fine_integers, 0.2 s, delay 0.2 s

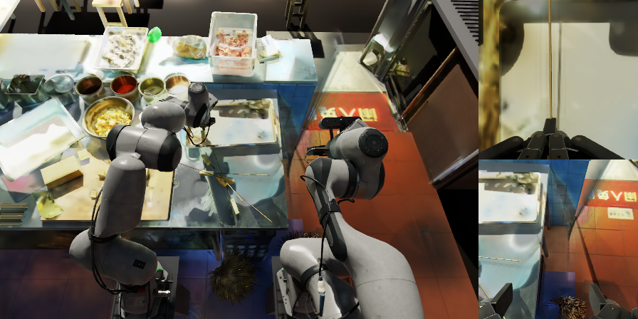R 350 -356 397, 48 0 -88, 4 -100 3, 89. L 712 114 35, 17 1 -99, 6 -100 0, 2. Camera -184 -33 1255, 50 -2 -86, 0 -100 3
35033,-35629,39717,30264,657,7803,8869,71202,11428,3476,-31227,-868,-2629,217

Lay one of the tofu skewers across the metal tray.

35033,-35631,39718,30263,658,7802,8872,72385,11319,2911,-31270,-882,-2820,1717
